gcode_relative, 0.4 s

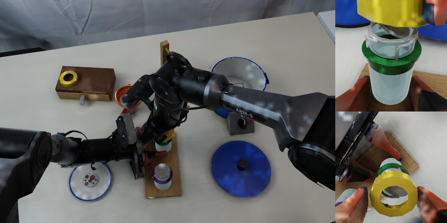R 316 -22 115, 10 6 -99, 63 -78 1, 49. L 318 -7 25, 5 -94 -34, -100 -5 0, 41. Camera -9 39 743, 50 -11 -86, -21 -98 0

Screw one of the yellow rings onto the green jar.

T1 G91 G1 X-0.4 Y0.1 Z0.4 A-0.2 B-0.2 C0.1 S37.8
T2 G91 G1 X0.0 Y0.0 Z0.0 A0.0 B0.0 C0.0 S31.8
